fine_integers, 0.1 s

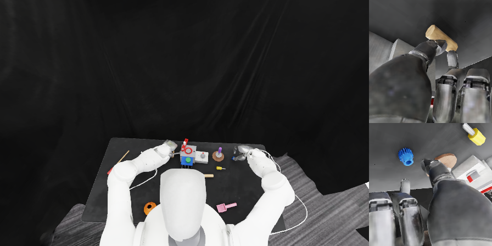R 577 -358 48, 11 40 -91, -96 26 0, 34, tips -35 -72 202, -34 -114 200, -19 -75 100, -1 -79 94, 18 -86 82. L 614 80 34, 18 -1 -98, 98 -11 18, 10, tips -39 85 193, -39 103 193, -27 76 99, -7 78 93, 13 87 85. Camera -89 -5 1209, 64 0 -77, 1 -100 0
57737,-35760,4847,-16825,22041,3672,3389,-3513,-7234,20167,-3364,-11442,19998,-1917,-7548,9968,-50,-7870,9355,1765,-8585,8161,61370,8038,3403,22433,20022,1843,953,-3925,8549,19309,-3936,10278,19275,-2703,7563,9944,-730,7821,9312,1296,8723,8516

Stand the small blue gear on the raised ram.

57809,-35749,3959,-16723,22119,3739,3624,-3512,-7235,20166,-3358,-11427,19994,-1917,-7548,9967,-50,-7871,9355,1765,-8585,8161,61373,8039,3404,22432,20023,1843,898,-3932,8537,19319,-3945,10303,19287,-2703,7563,9944,-730,7822,9310,1296,8723,8516
